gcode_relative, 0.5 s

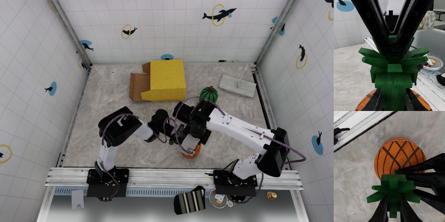R 132 -108 170, -2 -1 -100, 49 87 -2, 13. L 141 -93 118, -49 -87 -7, -87 49 2, 18. Camera -165 -14 946, 50 4 -87, 2 -100 -3

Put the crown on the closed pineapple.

T1 G91 G1 X-0.9 Y5.9 Z0.0 A0.2 B-0.1 C0.0 S0.0
T2 G91 G1 X0.0 Y0.0 Z0.0 A0.0 B0.0 C0.0 S0.0
